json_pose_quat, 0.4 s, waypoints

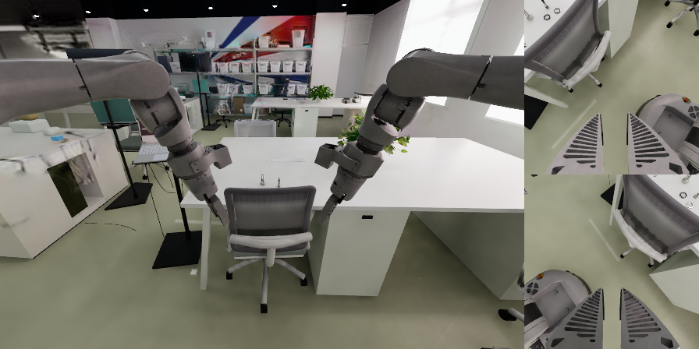R 537 -152 239, 18 23 -96, 78 -62 0, 28. L 539 150 239, 18 -23 -95, -79 -62 0, 42. Base. Camera 43 25 630, 89 0 -45, 0 -100 0
{"right": {"position": [0.537, -0.152, 0.239], "rotation": [0.064, -0.891, -0.430, -0.132], "gripper": 0.028}, "left": {"position": [0.539, 0.150, 0.239], "rotation": [0.066, 0.889, -0.433, 0.136], "gripper": 0.042}, "base": [0.000, 0.000, 0.000]}

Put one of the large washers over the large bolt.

{"right": {"position": [0.537, -0.152, 0.240], "rotation": [0.066, -0.891, -0.428, -0.134], "gripper": 0.029}, "left": {"position": [0.538, 0.150, 0.239], "rotation": [0.068, 0.888, -0.434, 0.137], "gripper": 0.043}, "base": [0.020, 0.000, 0.000]}
